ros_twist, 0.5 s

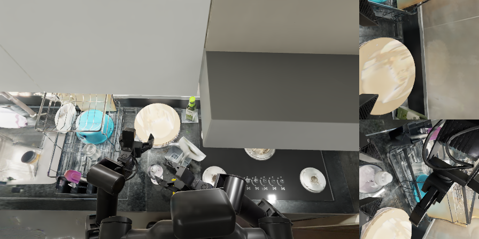R 284 122 234, 44 75 -50, 86 -51 0, 60. L 476 226 210, 80 -12 -59, -15 -99 0, 103. Camera 36 54 1279, 43 -1 -90, -1 -100 1

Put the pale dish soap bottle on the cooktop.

right_twist: {linear: {x: 0.017, y: 0.031, z: -0.020}, angular: {x: 0.00, y: 0.00, z: 0.00}}
right_gripper: {position: 0.060}
left_twist: {linear: {x: 0.000, y: 0.000, z: 0.000}, angular: {x: 0.00, y: 0.00, z: 0.00}}
left_gripper: {position: 0.103}
